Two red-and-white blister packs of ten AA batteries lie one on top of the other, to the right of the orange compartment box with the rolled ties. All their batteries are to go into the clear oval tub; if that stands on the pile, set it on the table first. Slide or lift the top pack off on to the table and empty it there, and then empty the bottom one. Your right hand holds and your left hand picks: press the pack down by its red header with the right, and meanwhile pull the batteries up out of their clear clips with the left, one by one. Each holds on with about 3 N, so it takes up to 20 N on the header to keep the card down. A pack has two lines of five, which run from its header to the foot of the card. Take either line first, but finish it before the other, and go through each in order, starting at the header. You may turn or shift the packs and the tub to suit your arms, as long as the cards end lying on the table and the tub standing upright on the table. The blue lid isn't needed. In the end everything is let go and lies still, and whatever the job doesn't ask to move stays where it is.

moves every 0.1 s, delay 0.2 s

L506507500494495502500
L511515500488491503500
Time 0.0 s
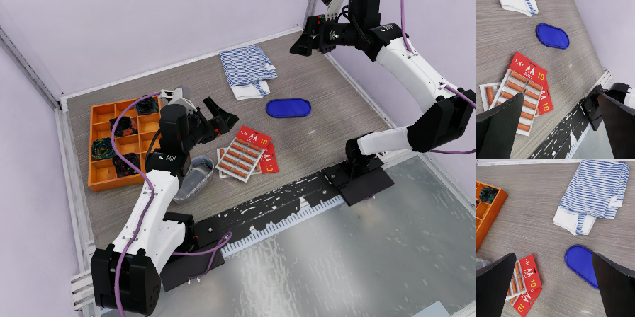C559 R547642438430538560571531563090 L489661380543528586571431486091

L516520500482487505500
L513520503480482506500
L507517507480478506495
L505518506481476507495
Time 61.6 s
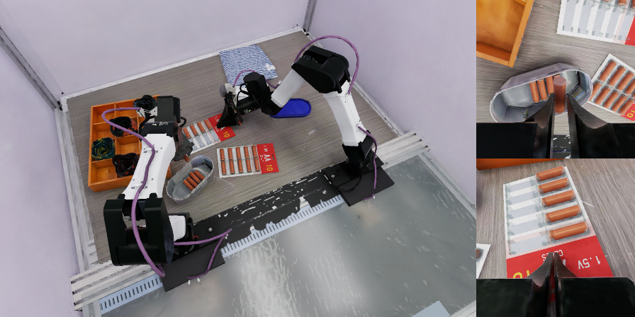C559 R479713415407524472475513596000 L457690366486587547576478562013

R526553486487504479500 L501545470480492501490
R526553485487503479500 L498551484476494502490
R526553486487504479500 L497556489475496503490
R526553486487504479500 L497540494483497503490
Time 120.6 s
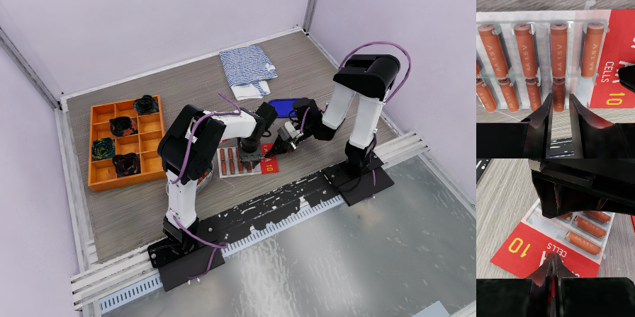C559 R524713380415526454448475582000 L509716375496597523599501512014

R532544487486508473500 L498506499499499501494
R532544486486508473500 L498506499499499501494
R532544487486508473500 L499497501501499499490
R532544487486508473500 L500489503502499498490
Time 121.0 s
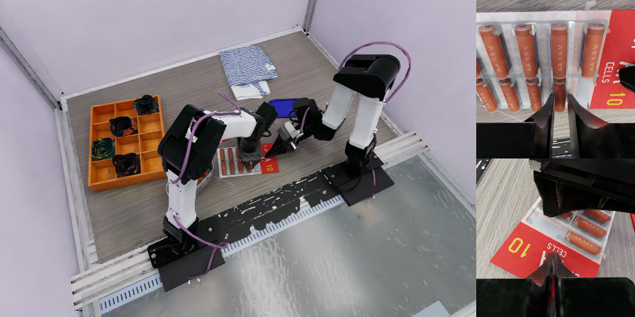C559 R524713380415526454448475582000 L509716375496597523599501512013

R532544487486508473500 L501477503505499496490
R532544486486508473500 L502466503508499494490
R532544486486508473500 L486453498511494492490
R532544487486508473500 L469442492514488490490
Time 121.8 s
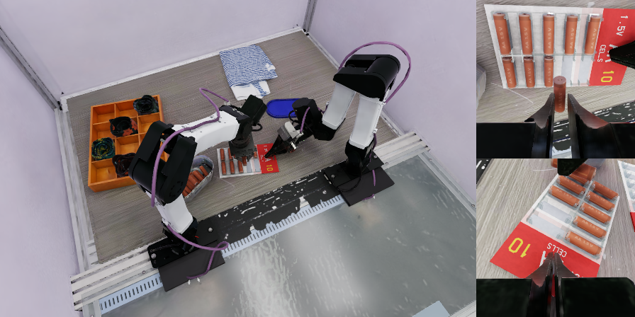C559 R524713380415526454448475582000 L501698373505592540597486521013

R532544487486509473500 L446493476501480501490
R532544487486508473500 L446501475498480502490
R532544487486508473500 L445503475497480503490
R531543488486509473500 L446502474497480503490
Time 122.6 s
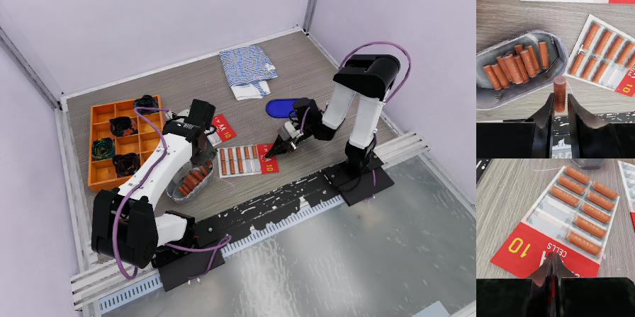C559 R524713380415526454448475582000 L471691364491589545581480555014

R532544486486508473500 L461520473491488502490
R532544486486508473500 L472533476485493501490
R531544487486508473500 L487546481479499500490
R531544488486508473500 L496552486476501499490
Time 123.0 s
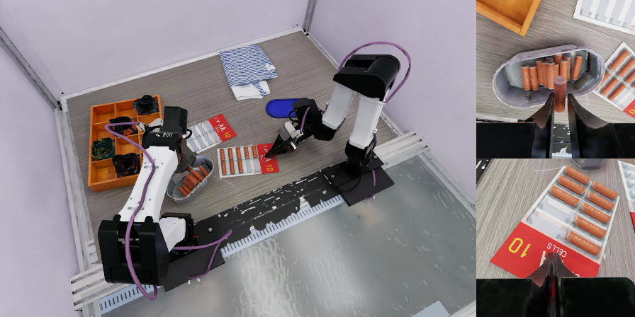C559 R524713380415526454448475582000 L457693359482590540569483570014

R532544487486509473500 L501541492481502499490
R532544487486508473500 L501525496488501499490
R532544487486508473500 L501508498497501499514
R531543488486509473500 L500501499500501499510
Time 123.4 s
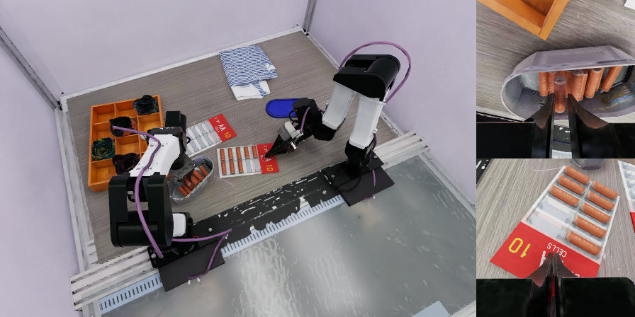C559 R524713380415526454448475582000 L456707355482597515570502572014

R532544486486508473500 L500500498501501500508
R532544486486508473500 L500500497
R531544488486508473500 L500500497
R531544488486509473500 L500500496
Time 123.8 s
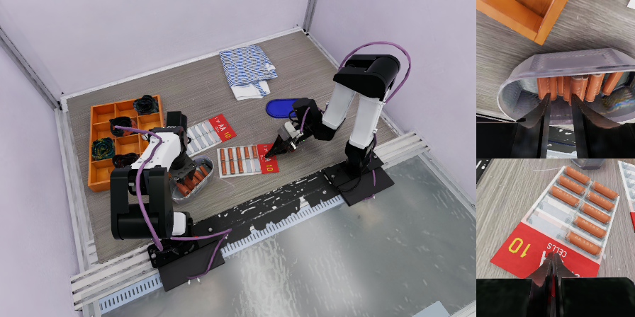C559 R524713380415526454448475582000 L456708356482597516570501571022

R532544487486508473500 L500500496
R532544487486508473500 L500487496506500500500
R531543488486508473500 L500474497513500500500
R532544487486508473500 L506463500517502500500
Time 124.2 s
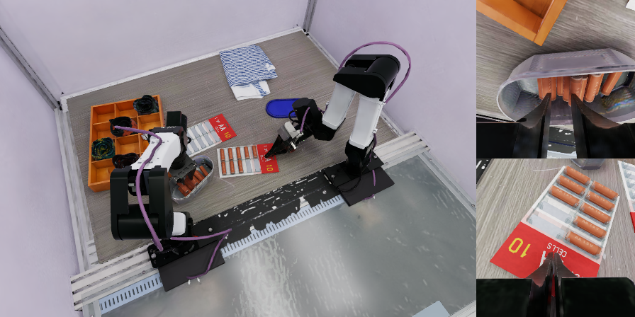C559 R524713380415526454448475582000 L456707356482597517570500571022

R532544486486508473500 L513460502518505500500
R532544486486508473500 L527467504512510499500
R532544487486508473500 L537470510509514499500
R532544487486508473500 L541476516506514500500
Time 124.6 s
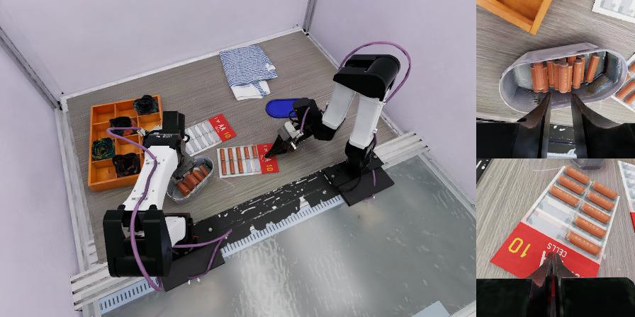C559 R524713380415526454448475582000 L460696357485591538574485565022

R532544487486508473500 L540481520505513501500
R532544486486508473500 L538495520501511502500
R532544487486508473500 L537504522498510503500
R532544487486508473500 L538508525498510503500
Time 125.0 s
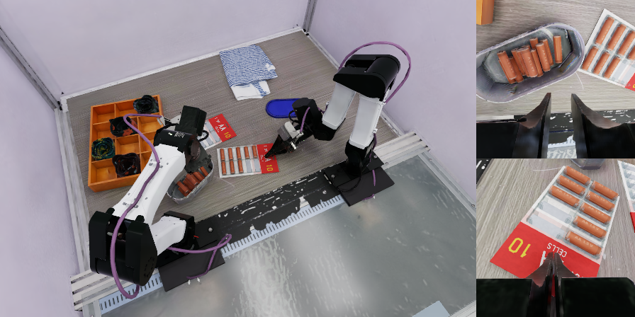C559 R524713380415526454448475582000 L474691360494590544586482547022

R532544487486508473500 L539510528499511502500
R532544486486508473500 L540510530501511501500
R532544486486508473500 L539510531502512501500
R532544487486508473500 L540513530501513501500
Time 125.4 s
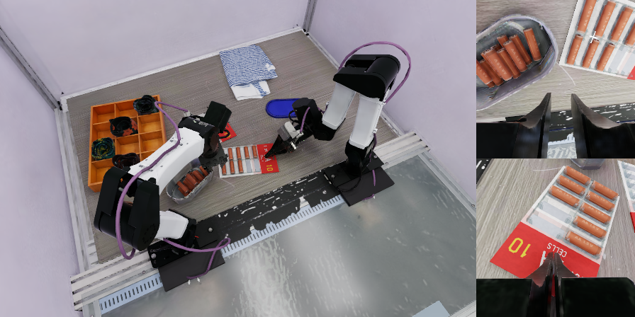C559 R524713380415526454448475582000 L485697364496593536593490536022

R531544487486508473500 L539513529500514501500
R532544487486508473500 L531508524501511500500
R532544487486508473500 L528507521501510499500
R532544487486508473500 L525505518501509499500
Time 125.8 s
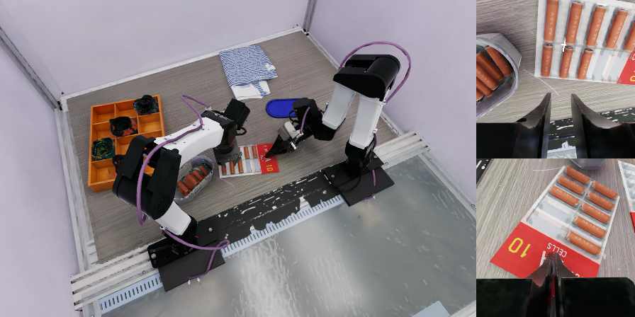C559 R524713380415526454448475582000 L495703370498594533597494524022

R532544486486508473500 L525505517501509499500
R532544486486508473500 L524506516500509499500
R532544486486508473500 L519503512501507499500
R531544488486508473500 L513503509500504499500
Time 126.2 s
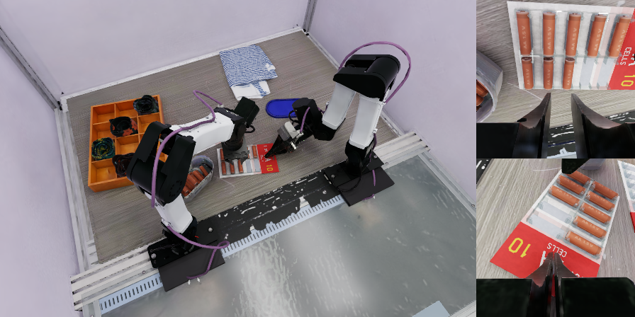C559 R524713380415526454448475582000 L500706373500595532599495516022

R531544488486509473500 L509504507
R532544487486508473500 L507506506499501500500
R532544486486508473500 L507507505
R531544488486508473500 L506508504498501501500
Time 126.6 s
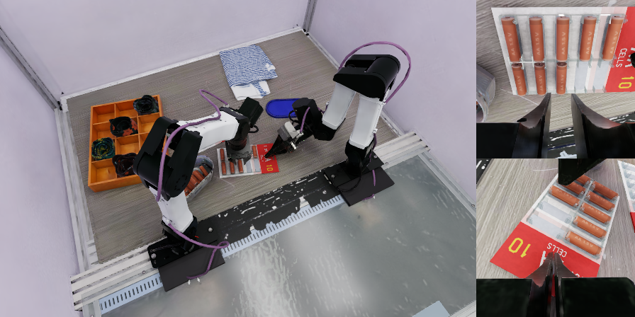C559 R524713380415526454448475582000 L501708374500595531599496513022

R532544487486508473500 L506507505
R532544487486508473500 L506504505
R532544487486508473500 L507501506
R532544486486508473500 L507499506
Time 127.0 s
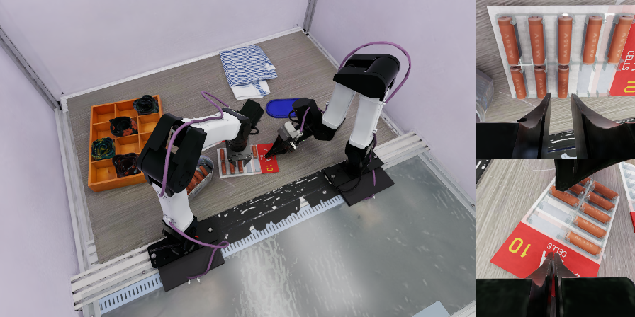C559 R524713380415526454448475582000 L501711373498596528599498513022

R532544486486508473500 L506499506
R532544486486508473500 L506499506
R532544487486508473500 L506499505
R531544488486509473500 L506499505
R531544488486508473500 L505498504
R532544487486508473500 L503499502
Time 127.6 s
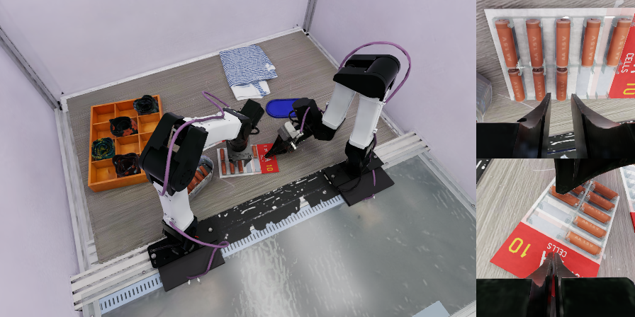C559 R524713380415526454448475582000 L502711374499596528599497513022

R532544487486508473500
R532544486486508473500
R532544487486508473500
R532544487486508473500
